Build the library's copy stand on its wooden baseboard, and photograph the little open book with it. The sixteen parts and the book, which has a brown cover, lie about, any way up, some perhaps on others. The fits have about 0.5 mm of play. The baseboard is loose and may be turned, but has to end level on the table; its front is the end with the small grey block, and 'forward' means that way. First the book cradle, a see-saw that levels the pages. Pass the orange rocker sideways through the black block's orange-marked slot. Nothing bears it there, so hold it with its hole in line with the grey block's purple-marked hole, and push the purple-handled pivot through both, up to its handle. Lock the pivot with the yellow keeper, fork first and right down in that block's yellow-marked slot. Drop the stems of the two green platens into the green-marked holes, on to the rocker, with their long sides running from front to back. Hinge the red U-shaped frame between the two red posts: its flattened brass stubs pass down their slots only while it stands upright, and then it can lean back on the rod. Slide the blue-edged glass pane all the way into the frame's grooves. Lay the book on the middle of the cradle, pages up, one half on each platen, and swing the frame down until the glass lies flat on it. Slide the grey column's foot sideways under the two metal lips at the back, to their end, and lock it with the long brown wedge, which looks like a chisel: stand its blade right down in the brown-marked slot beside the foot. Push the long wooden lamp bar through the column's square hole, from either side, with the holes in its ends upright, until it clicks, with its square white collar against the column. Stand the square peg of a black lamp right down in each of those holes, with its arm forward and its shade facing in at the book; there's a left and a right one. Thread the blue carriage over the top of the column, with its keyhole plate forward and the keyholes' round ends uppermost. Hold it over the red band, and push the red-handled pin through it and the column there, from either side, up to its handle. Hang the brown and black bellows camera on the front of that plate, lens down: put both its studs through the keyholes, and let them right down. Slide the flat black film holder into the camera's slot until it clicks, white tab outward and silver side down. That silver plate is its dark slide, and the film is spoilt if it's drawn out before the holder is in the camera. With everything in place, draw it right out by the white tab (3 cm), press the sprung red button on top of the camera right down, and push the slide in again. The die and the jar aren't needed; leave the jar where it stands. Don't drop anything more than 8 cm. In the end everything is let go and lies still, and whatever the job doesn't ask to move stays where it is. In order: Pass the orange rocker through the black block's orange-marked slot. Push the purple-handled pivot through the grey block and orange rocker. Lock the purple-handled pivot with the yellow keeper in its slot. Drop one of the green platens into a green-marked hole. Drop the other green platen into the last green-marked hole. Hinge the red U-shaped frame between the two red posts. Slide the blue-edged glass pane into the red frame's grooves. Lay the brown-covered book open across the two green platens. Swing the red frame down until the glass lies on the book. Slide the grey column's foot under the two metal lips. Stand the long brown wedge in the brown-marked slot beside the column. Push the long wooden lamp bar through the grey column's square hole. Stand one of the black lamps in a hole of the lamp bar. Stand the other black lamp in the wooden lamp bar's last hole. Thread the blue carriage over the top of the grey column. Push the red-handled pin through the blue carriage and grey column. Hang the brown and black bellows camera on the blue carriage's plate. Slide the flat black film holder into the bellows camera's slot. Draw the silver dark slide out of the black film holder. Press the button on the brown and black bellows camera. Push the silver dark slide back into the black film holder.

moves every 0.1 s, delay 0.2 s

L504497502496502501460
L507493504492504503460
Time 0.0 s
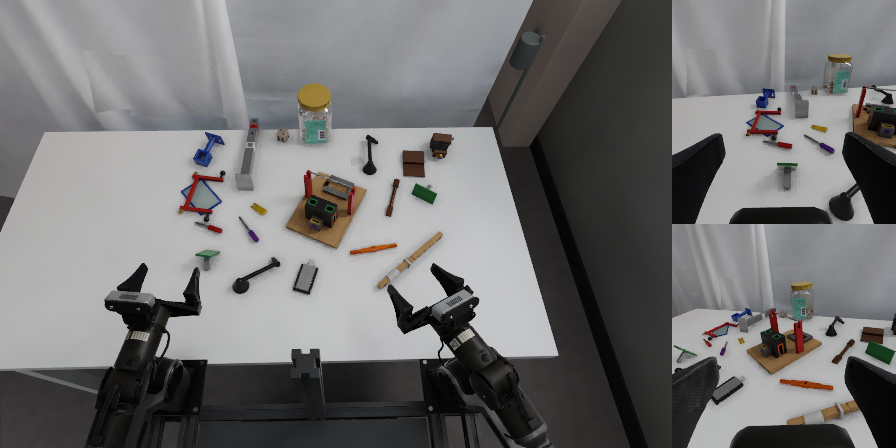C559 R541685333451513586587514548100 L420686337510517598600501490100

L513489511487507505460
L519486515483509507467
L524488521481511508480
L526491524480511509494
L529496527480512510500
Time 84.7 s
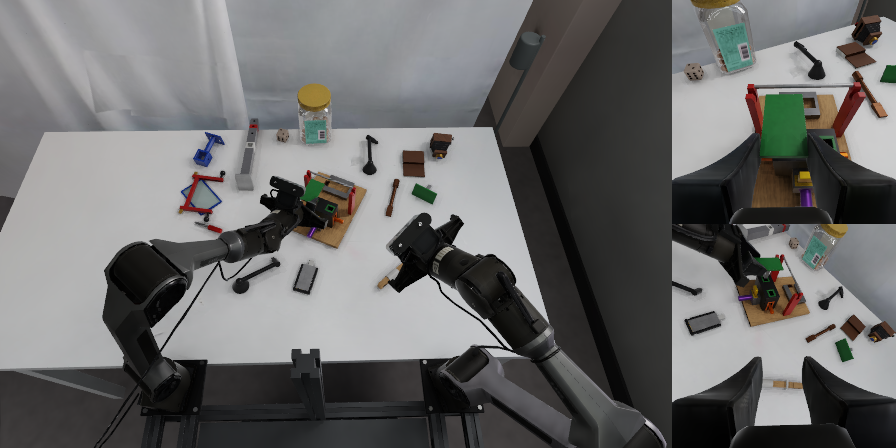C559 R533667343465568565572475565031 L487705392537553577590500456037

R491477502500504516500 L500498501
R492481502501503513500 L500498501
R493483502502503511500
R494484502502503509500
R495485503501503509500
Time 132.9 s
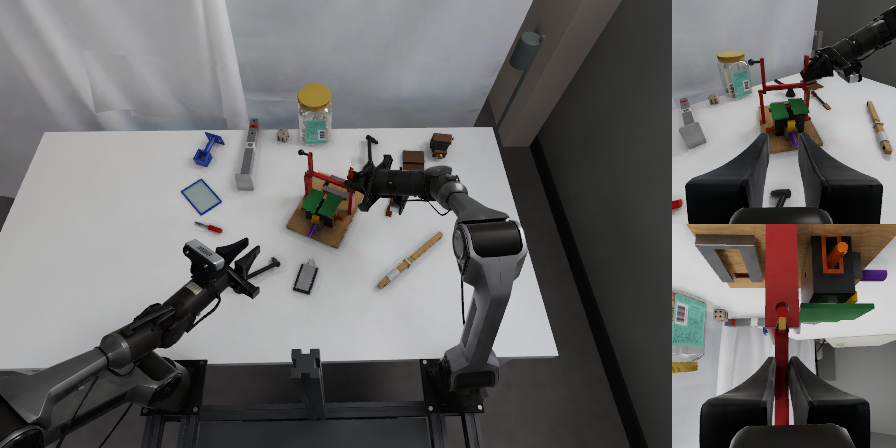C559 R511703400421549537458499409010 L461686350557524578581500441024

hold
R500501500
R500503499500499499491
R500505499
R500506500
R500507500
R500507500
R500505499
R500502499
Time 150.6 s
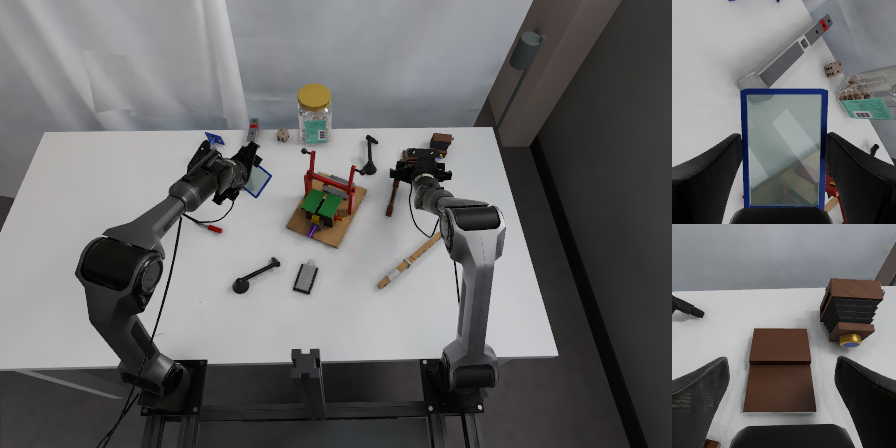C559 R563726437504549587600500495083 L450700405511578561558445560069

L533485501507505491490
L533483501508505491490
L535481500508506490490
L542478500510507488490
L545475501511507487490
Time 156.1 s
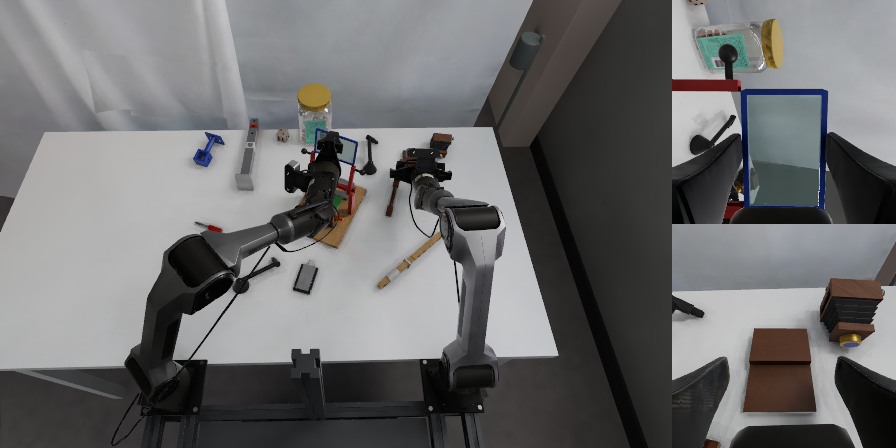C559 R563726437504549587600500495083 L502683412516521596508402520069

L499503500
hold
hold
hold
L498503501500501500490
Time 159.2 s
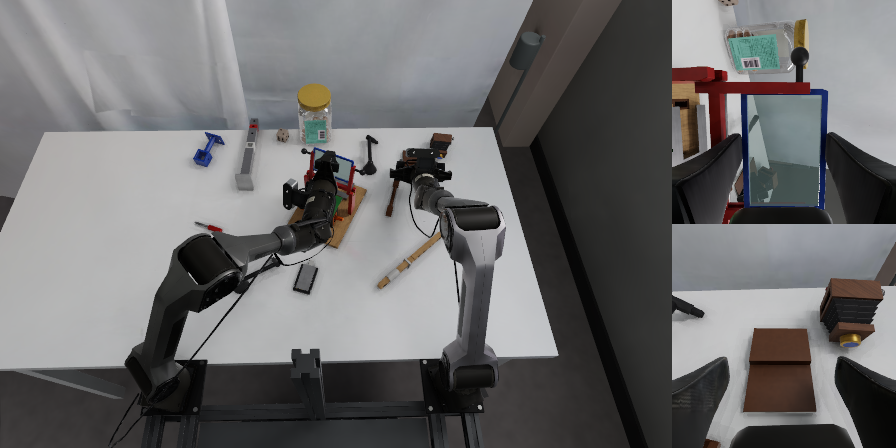C559 R563726437504549587600500495083 L501697409517522596509403521069

R500505506 L500500500501500500514
R500510512 L500500500501500500510
R500512518500500501500 L500500500500500500507
R500510521
R500508521 L499497495
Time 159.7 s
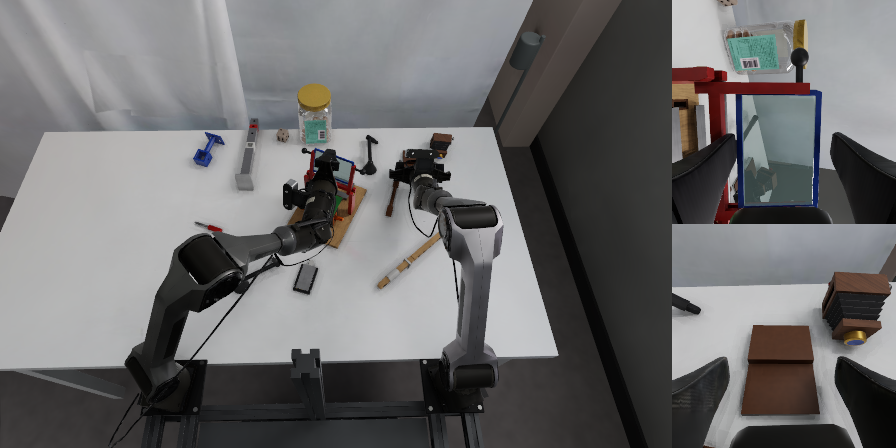C559 R563729439504549587600500495083 L501697409517522596508402521079

R502507520 L498495491
R503504513 L497493485
R503501507 L496490484
R502499503 L495491484
R502498502 L495493490
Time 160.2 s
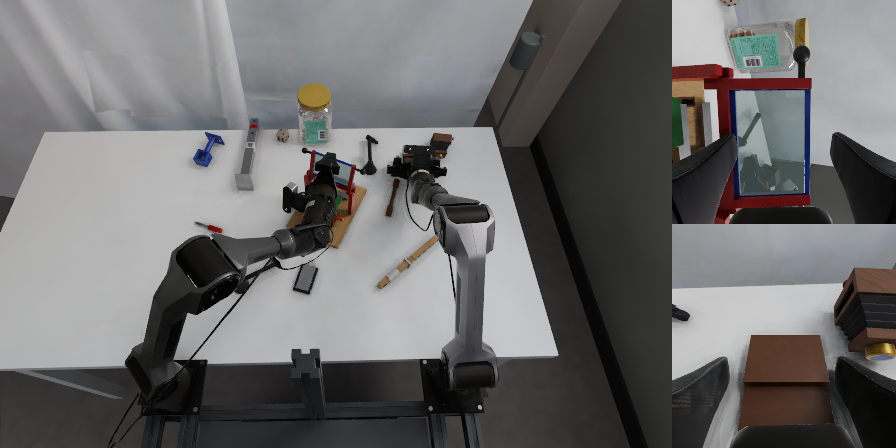C559 R562733446503549587600502496083 L500697406517522596510403521079

R502498502 L496495492
R502498502 L496495492499499497500
R502498502 L496495491499499497500
R502499501 L496494491
L496494491
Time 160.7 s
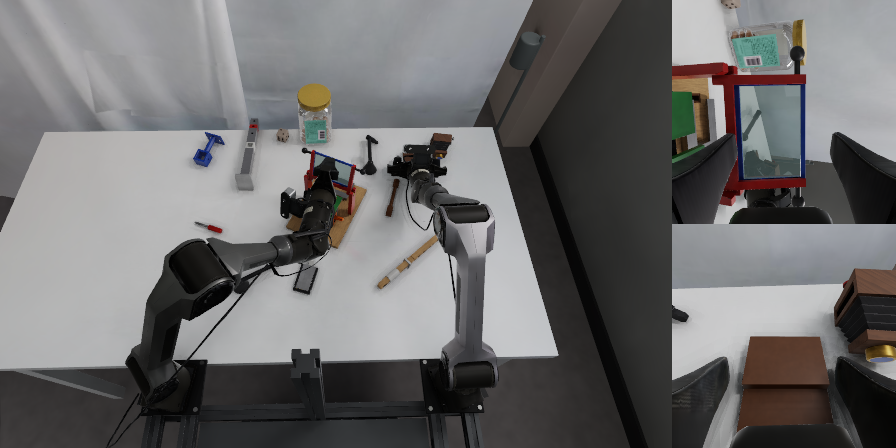C559 R562733446503549587600501496083 L500696402518522596510403520079

L496494492
L496496495
L497496498
L497497499
L497496499
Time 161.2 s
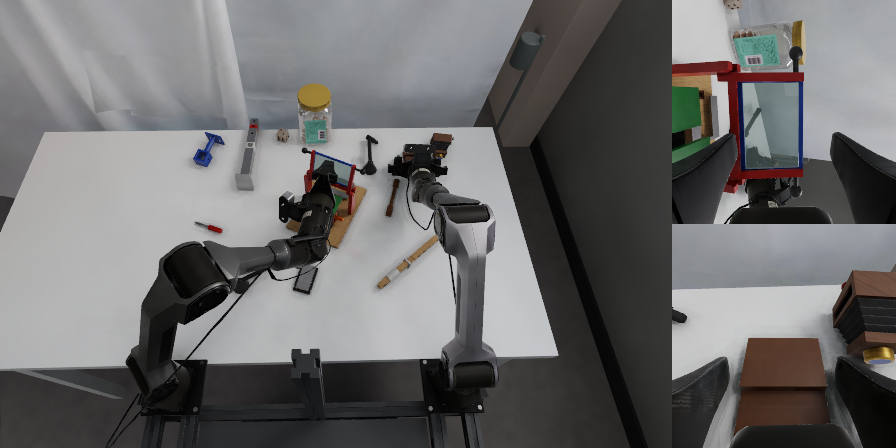C559 R563733446503549587600501496083 L499695399518522596510403521079

L497496499
L498497500
hold
hold
hold
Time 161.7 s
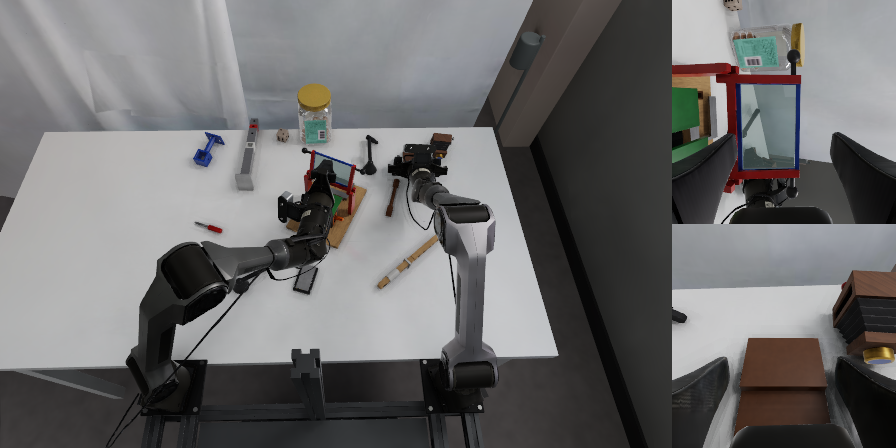C559 R563733446503549587600501496083 L499694399517522596508403521079

R500500500500501500460
R500500500500501500460
R499500500500500500460
R498500500500500500460
R498500500500500500460
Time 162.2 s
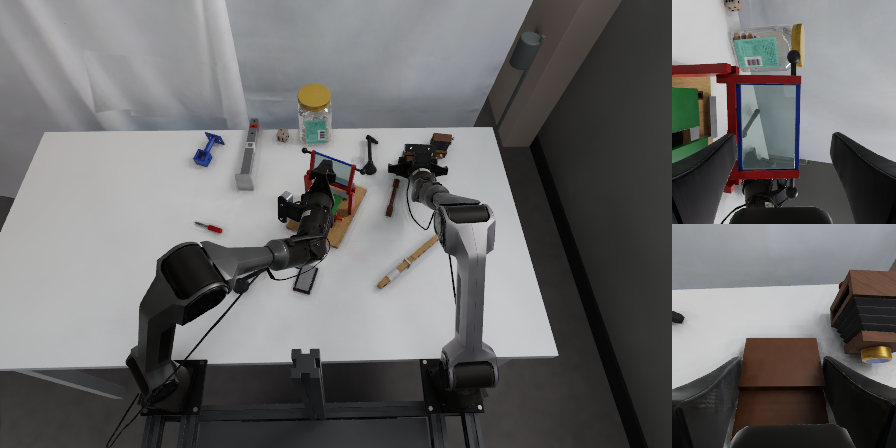C559 R563733446504550587600501495062 L499694399517522596508403521079

R498500500500500500460
hold
hold
hold
hold
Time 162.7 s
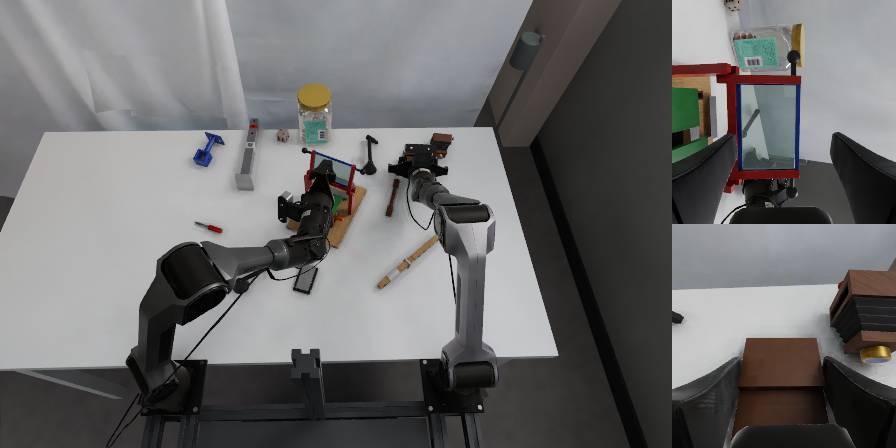C559 R563733446504550587600501495062 L499694399517522596508403521079

R500492500 L493497491502502502521
R500484500 L486494482504503504521
R500475500 L479489475507506506510
R500467500 L476485472510508507500
R501462502 L477484472510508507500
R500460495501502506490 L477481472512509508500
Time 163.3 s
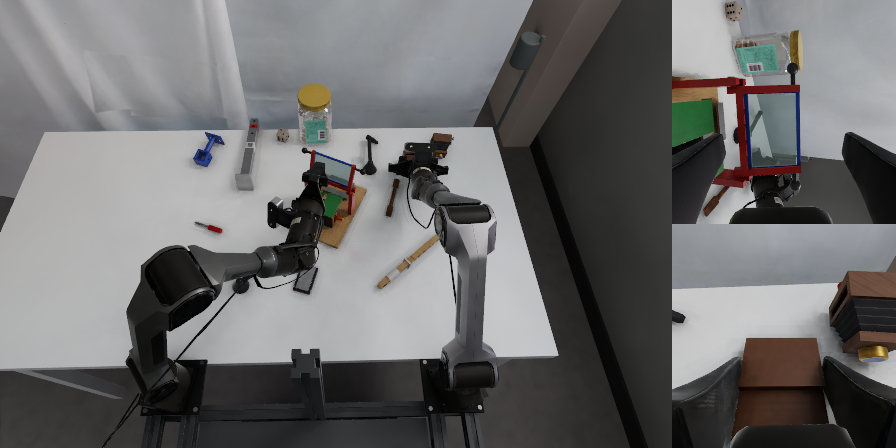C559 R563731446504552586600501495062 L493692393520520596513402518099

R499459488499503512490 L476479472513511510500
R499465486498504512490 L481482478511510508500
R498468480496505515490 L482481478512511509500
R497469474494505517490 L480480475513512510500
R499476479496505514490 L486485481511509508500
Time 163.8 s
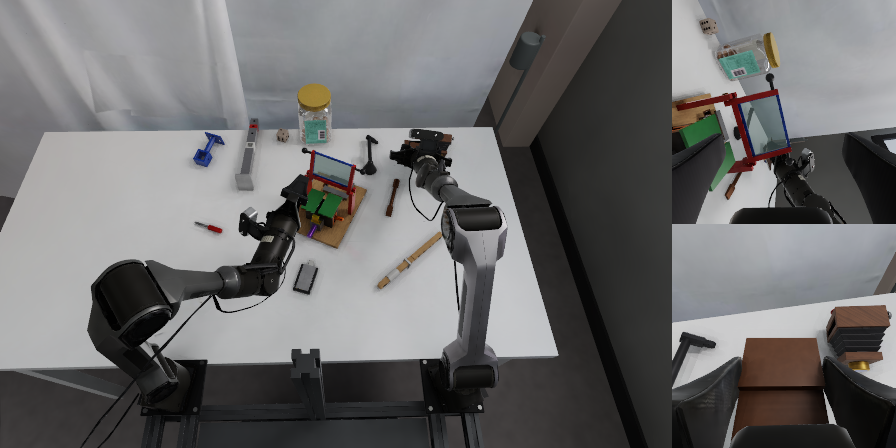C559 R561718443501553585599512492062 L483685381531510594525403502099

R499474477495506516490 L487483482512510508500
R499473471493506518490 L485481480513512508500
R500479477495505514490 L489485485510510506500
R499478474495506514490 L492485485510510507500
R498477469493506515490 L492485485511511509500
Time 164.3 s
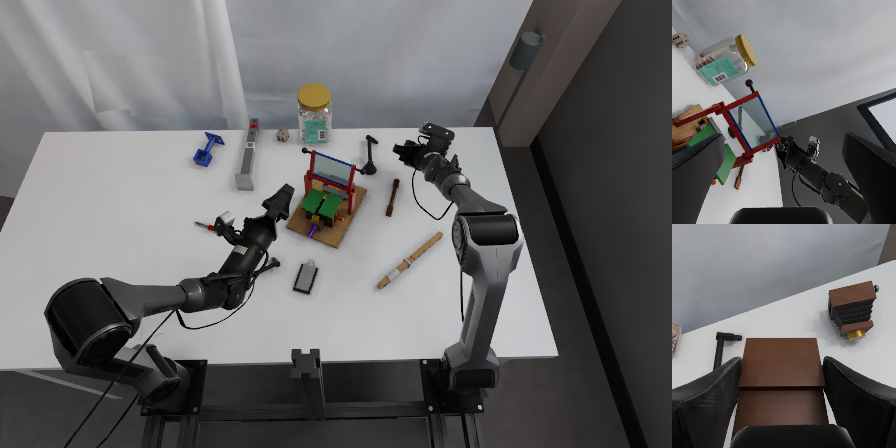C559 R560709433494560579593532483062 L475678373544501590535408483099

R498481473494505513490 L493489487509509508500
R498479471494505512490 L495492488508509509500
R498479466493506513490 L497493488508510511500
R498482469493506512490 L498496490507509510500
R497482467493506513490 L502496498507509509500
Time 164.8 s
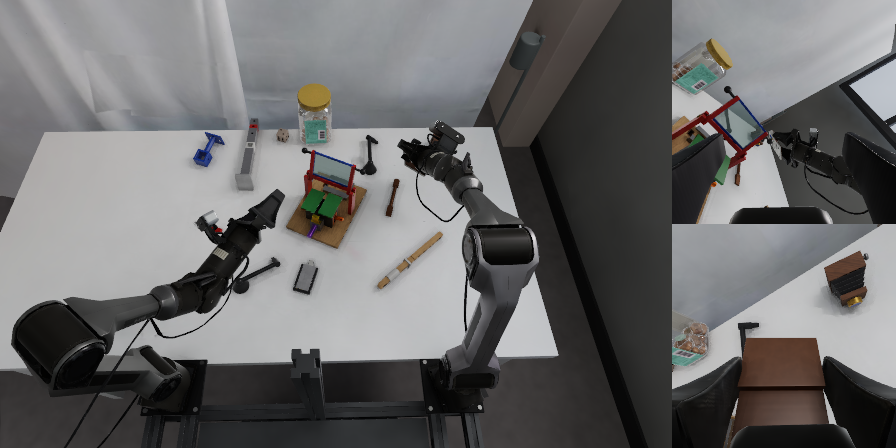C559 R557702423487565575584547473062 L471672369555493583540415466099

R496482463492506513490 L505496505506508509500
R497485466492506512490 L507495507506507508500
R494485465492506513490 L510496509504505505500
R492485462491507514490 L511500511501503503500
R493487466492506512490 L510502511
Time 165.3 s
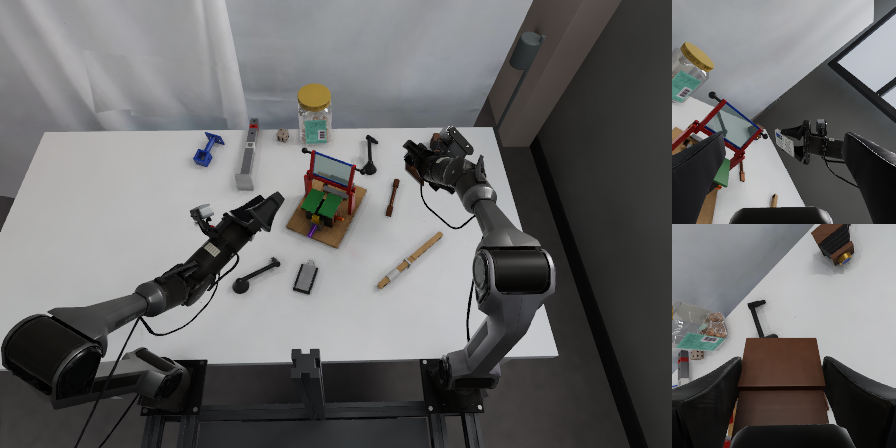C559 R555696410480570568571559460062 L471668368565492576545424453099

R489487466491506513490 L507502508
R486488464490506514490 L504503505
R486490467491505513490 L503504504
R482489467490504514490 L503504503
R477488466489504515490 L503503503
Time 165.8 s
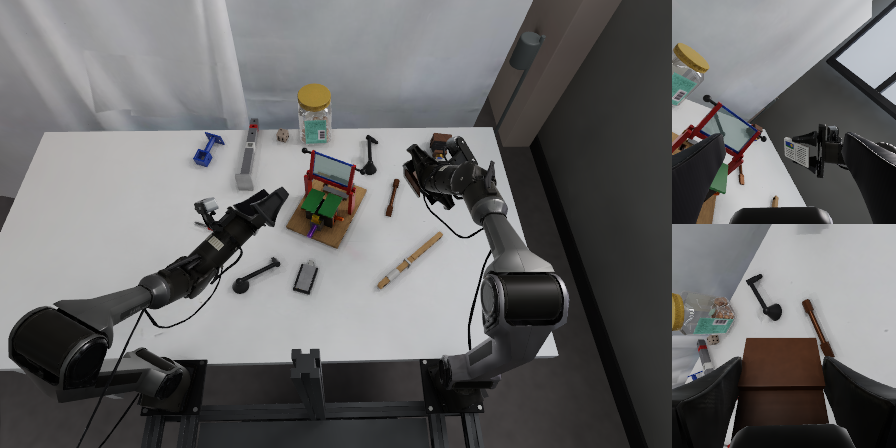C559 R550690396473574561556564448062 L473668370565492575545425452099

R479489470491504513490 L503503503
R474488472491503514490 L503503503
R470487474490502515490 L502502502
R471488477491501514490
R466487482491500514490
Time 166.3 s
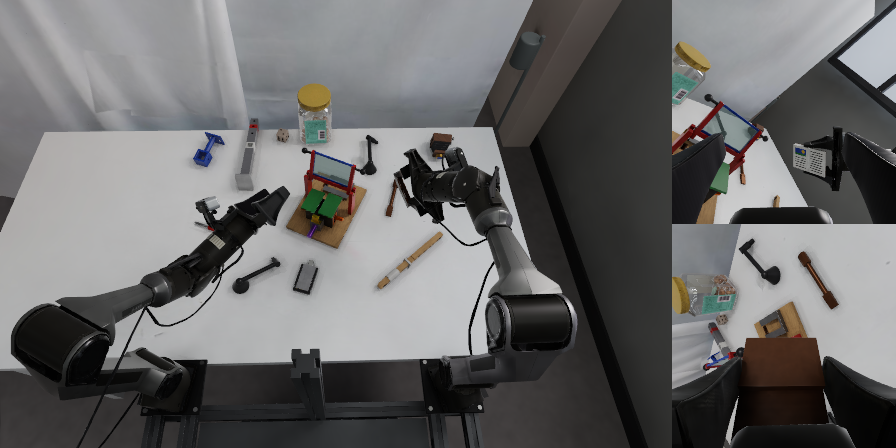C559 R542686385462575554541566437062 L473668371565492575546425453099

R462485487492499514490
R459484489492498515490
R457485494493497514490
R456488499494496513490
R455489502494496512490
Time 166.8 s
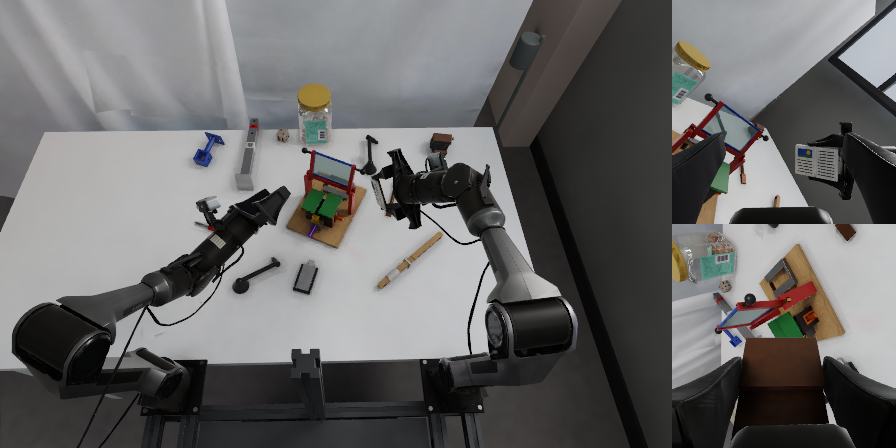C559 R527681379447572545529565430062 L474668371566493575546425453099

R468492501496497509490
R468493501496497509490
R464493501496496509490
R458491502495495510490
R468493501496497508490
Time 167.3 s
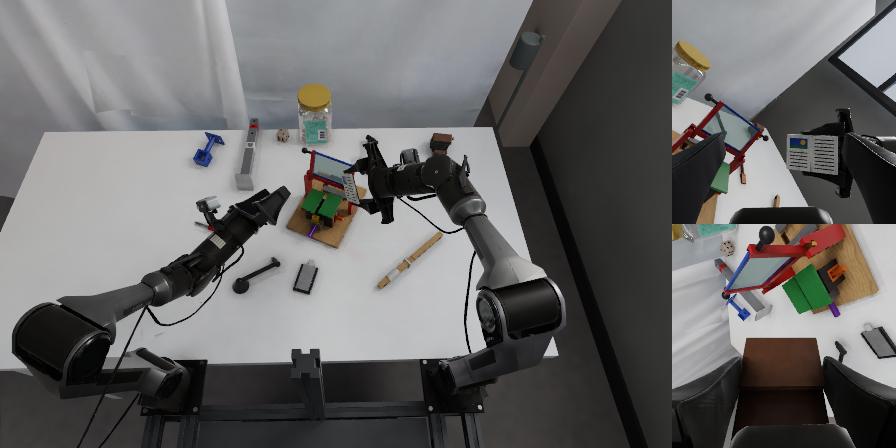C559 R511678380435566537524564427062 L474668371566493575546425453099

R468493499496497508490
R464493498496496509490
R460492499495496510490
R468493498496497508490
R473494498496497507490
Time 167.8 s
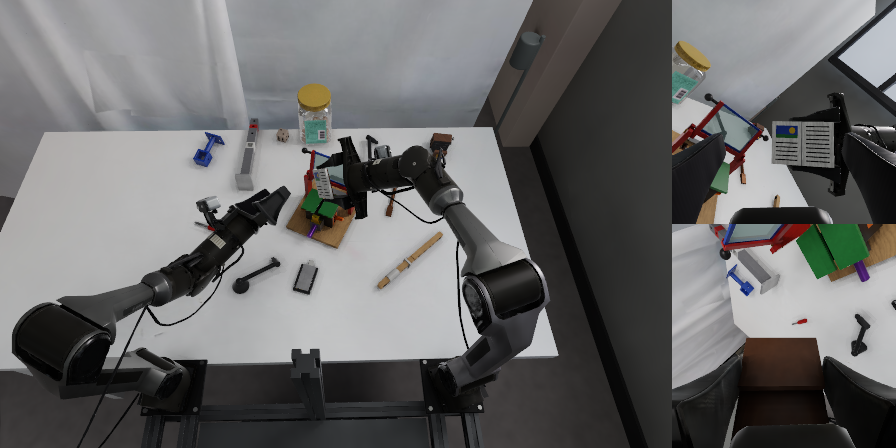C559 R495676381426560530521563426062 L474668371566493575546425453099

R476494497497498506490
R478495497497498505490
R480495497497498505490
R484495498497499504490
R487496498498499504490
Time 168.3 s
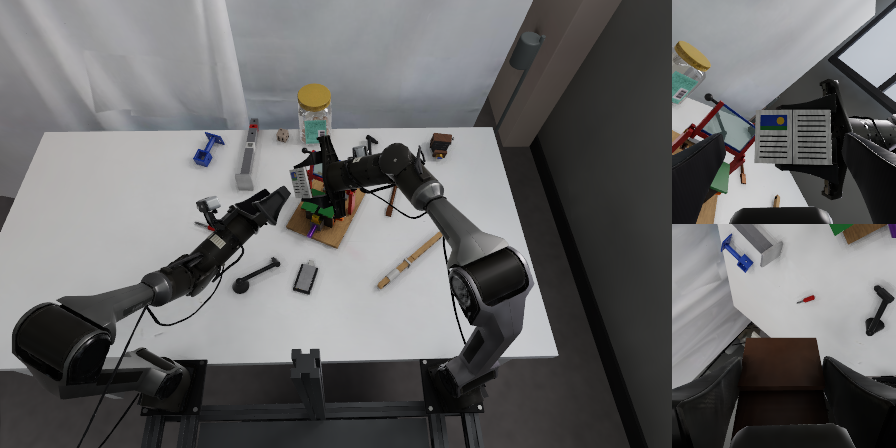C559 R484674380420555524520562424062 L474668371566493575546425453099

R489496498498499503490
R490496498498499503490
R490496499499499503490
R490496498498499503490
R492496498
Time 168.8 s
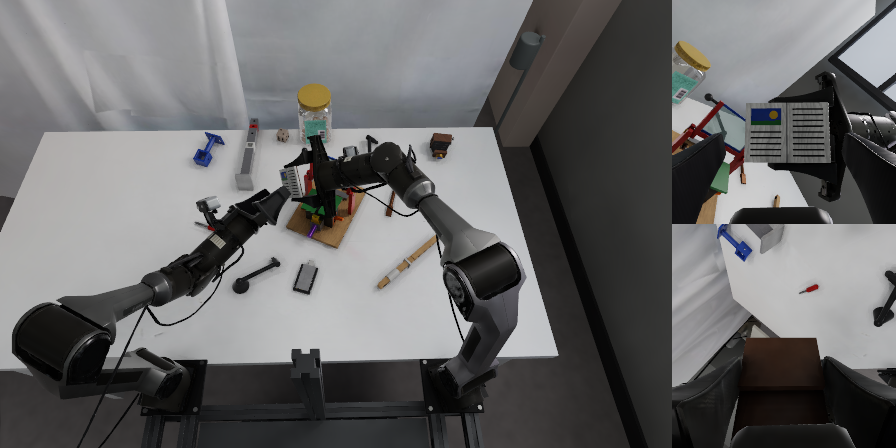C559 R480674379418553521519561423062 L474668371566493575546425453099

R495497499
R498497499
R499497499
R499497499
R499497499
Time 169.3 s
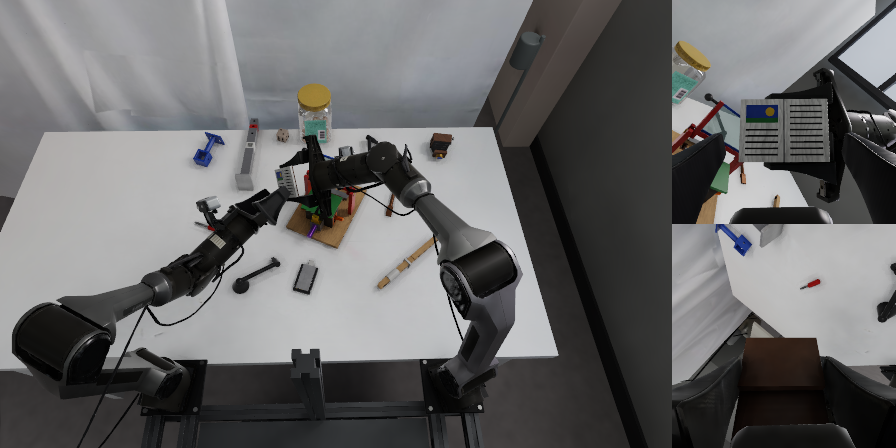C559 R478674379417552520519560423062 L474668371566493575546425453099

R499498499
R499499499
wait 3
L505499505
L508497509500502500500
L508497509
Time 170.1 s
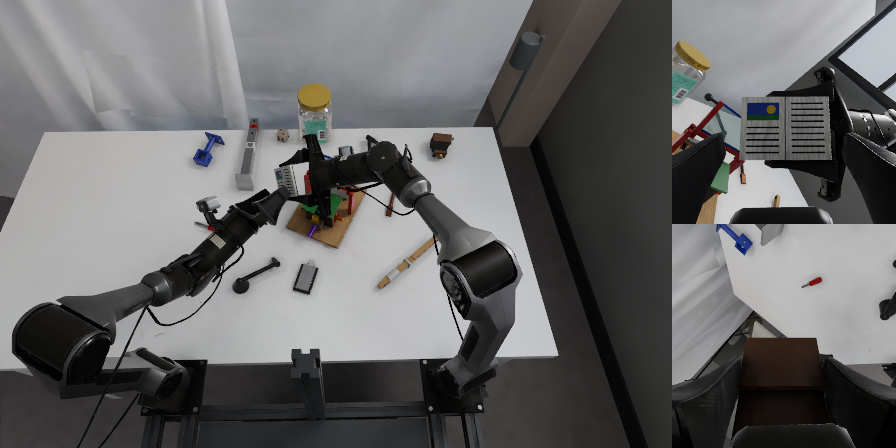C559 R477673379417551521518560422062 L474668372566493575546425453099

L505498509500500499500
L504499509
L503499510
L501498507
L502499506
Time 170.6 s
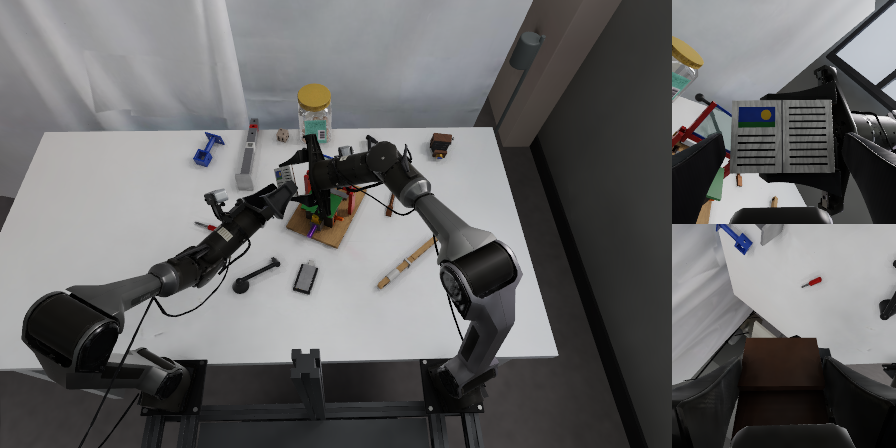C559 R477673379417551520518560422062 L478668375567493573545425452099

L503499506
L504499507
L503499507
L501499505
L499499504
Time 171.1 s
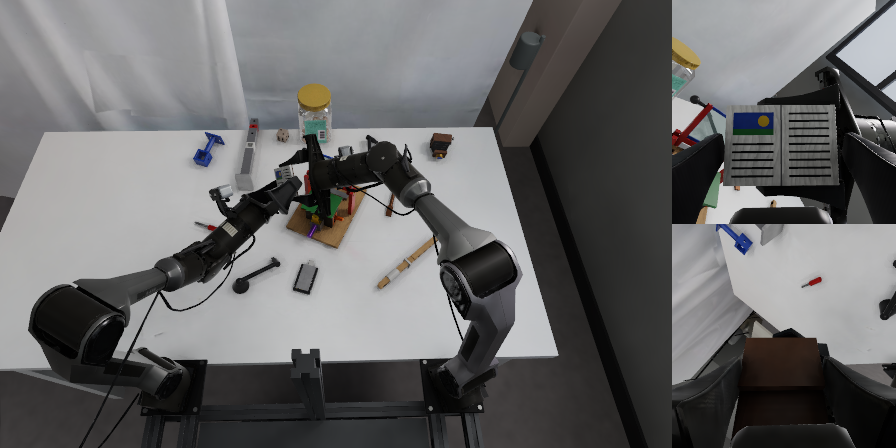C559 R477673379417551520518560422062 L480668377568493573544424452099

L498499502
L498500502
L498500502
L498499502
L498499501
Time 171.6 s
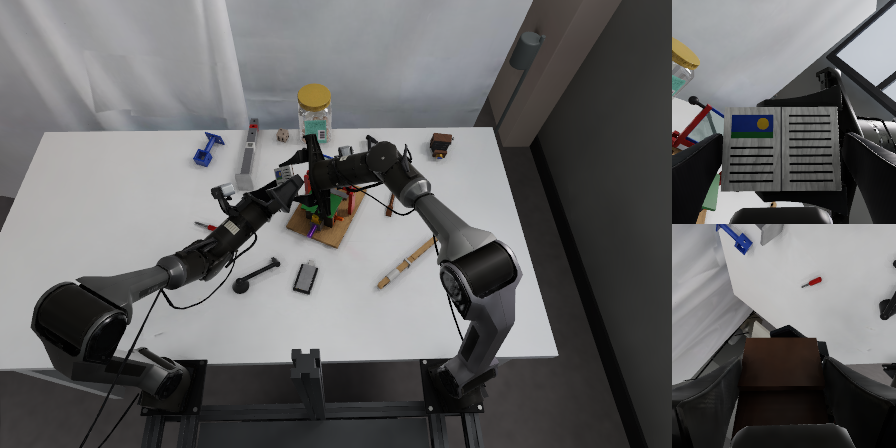C559 R477673379417551520518560422062 L480668378567493574544424452099

hold
hold
L500500500500500500460
L500500500500500500460
L500499500500500500460
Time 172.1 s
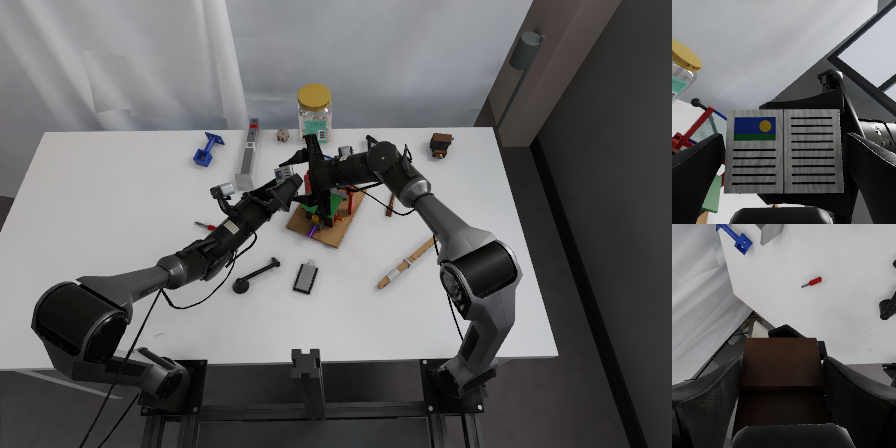C559 R477673379417551520518560422062 L480668378567493574545425452094

L500499500500500500460
L500500500500500500460
hold
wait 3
R500500500500500500517
R500500500500500500517
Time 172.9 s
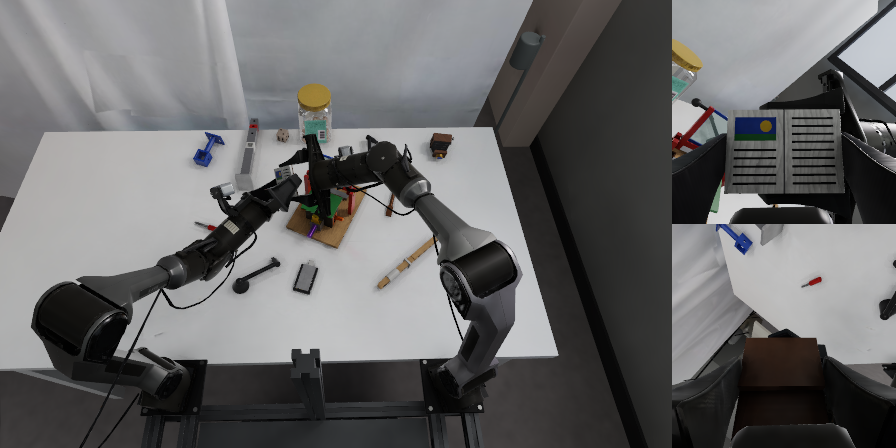C559 R477673379417551520518560422062 L480668378567493574545425452088

R500500500500500500513
hold
L500498499
L500498499
L500498499
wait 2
R507496499
R514492498
R524487495502500499500
R533483492502500498500
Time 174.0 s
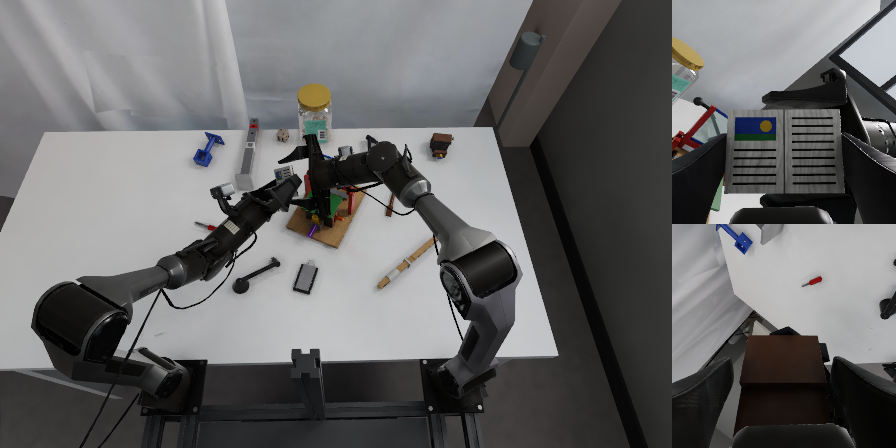C559 R477673379416551520518560422077 L480668378566493574546425453088

R540491487507499492500 L504504505499500503490
R543500483511498487500 L507509509498499507490
R535505486510498488500 L507510510497499507490
R534507485512497487500 L511520516494498513490
R537508484515497485500 L515528522492498518490
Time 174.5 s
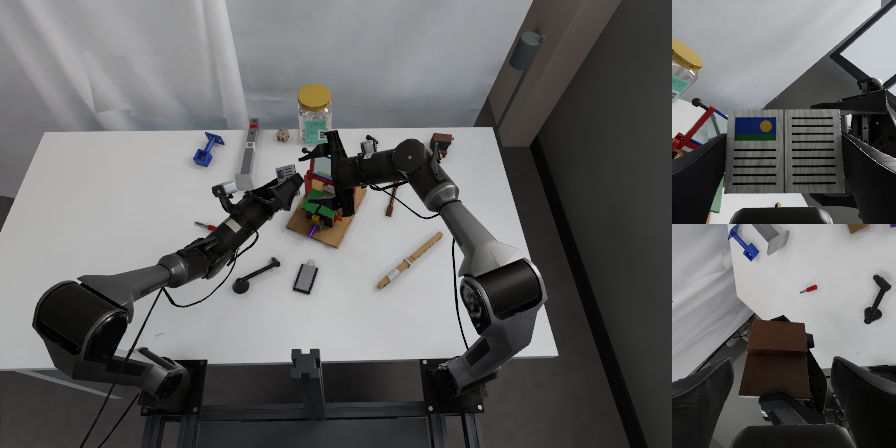C559 R490666375419554524522565428077 L481668379567495574547426453088

R535507481518494483500 L517534524491498523490
R531505480519493483500 L517536523490498524490
R525502482519492484500 L515537519490499524490
R521500484520492485500 L514536516489499524490
R517497486521491486500 L513535513489500524490
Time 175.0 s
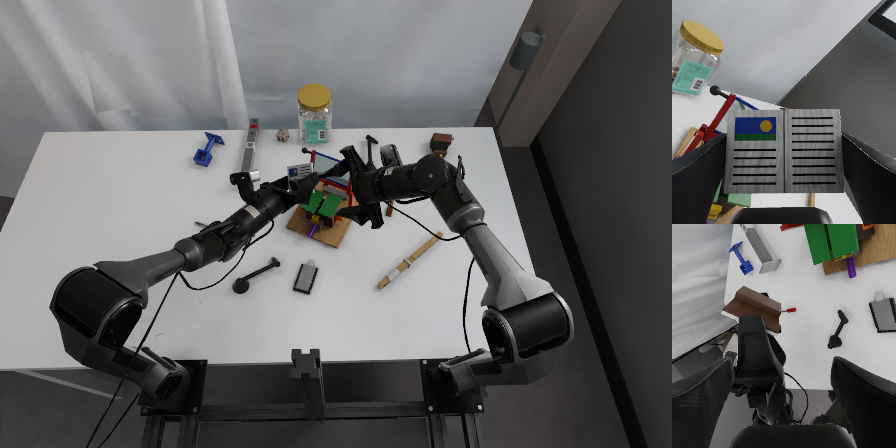C559 R502667368428563530540573445077 L487678387564518575566436460088

R514495486521490486500 L512534511489501525490
R512493487521490486500 L510533509489502524490
R512493487521490486500 L509532507490503524490
R513494488521490487500 L507531505490504524490
R514495488521490486500 L506529504490505525490
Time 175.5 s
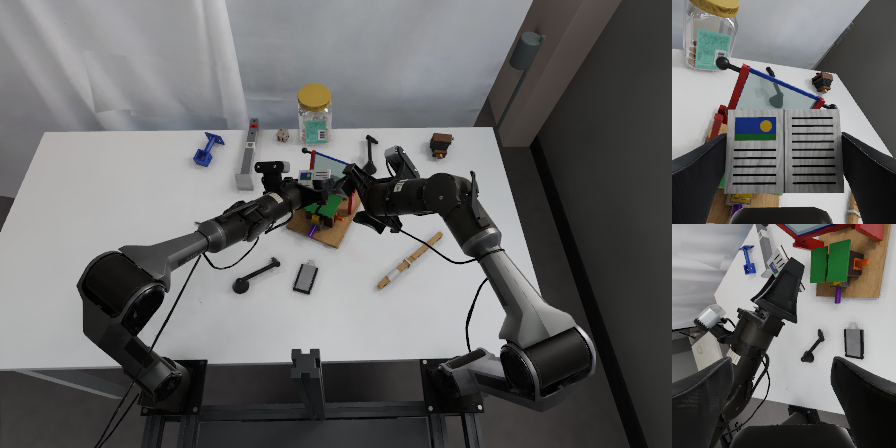C559 R507663361434565538560576473077 L493690392554547570583455467088

R515496489521490486500 L504527504490506525490
R516495489521490486500 L503526504489505524490
R517496490521491485500 L501525504489506523490
R517496490521491485500 L499524504489506523490
R518496490521491485500 L498525502489507523490
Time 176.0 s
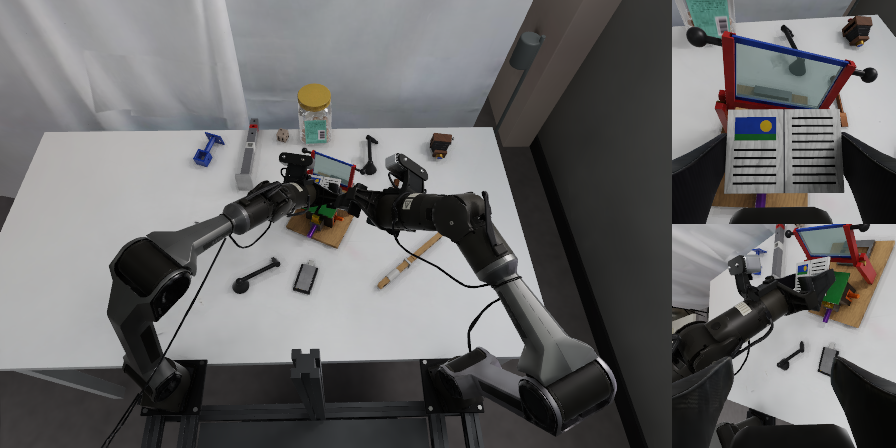C559 R512660355439565546574567503077 L496700395540571559591478464088

R519496491520491485500 L496525501489507522490
R519496491520491484500 L495525499492505516490
R519497492520491484500 L495524498495502509490
R519497492521491484500 L496516498498500505490
R520497493521491484500 L496509499499500503490
